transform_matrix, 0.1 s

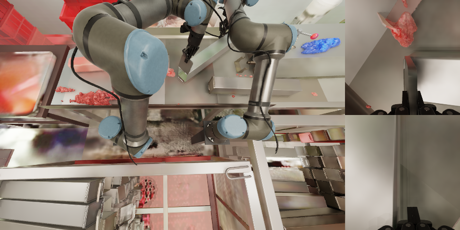R 786 -412 76, -24 28 -93, 77 64 -1, 1. L 447 -104 179, -18 21 -96, 61 -74 -27, 10. Camera -112 -1 768, 30 -1 -95, -1 -100 1
right matrix: -0.595 0.767 -0.242 0.786 0.714 0.642 0.280 -0.412 0.370 -0.006 -0.929 0.076; gripper: 0.001
left matrix: 0.770 0.614 -0.176 0.447 0.639 -0.740 0.211 -0.104 -0.001 -0.275 -0.961 0.179; gripper: 0.010

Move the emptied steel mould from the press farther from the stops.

right matrix: -0.595 0.768 -0.237 0.786 0.715 0.641 0.281 -0.413 0.368 -0.002 -0.930 0.079
left matrix: 0.769 0.614 -0.177 0.447 0.639 -0.739 0.213 -0.104 0.000 -0.277 -0.961 0.179; gripper: 0.000
